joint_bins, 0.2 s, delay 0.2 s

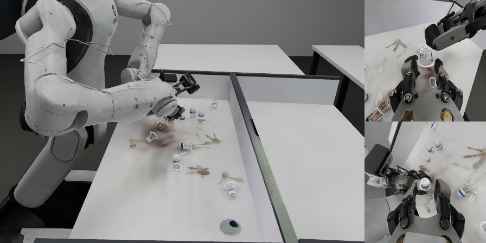R joints -44 -27 22 -113 6 -9 33, 335 -63 147, 15 84 -52, 62 -49 -61, 43. L joints 13 -63 45 -113 -15 31 49, 312 -39 108, 62 -72 -32, -66 -69 30, 40. Camera 383 -1096 653, -2 88 -48, 100 2 0

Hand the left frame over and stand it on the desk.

129 124 127 129 126 131 130 93 128 128 128 128 128 128 128 0
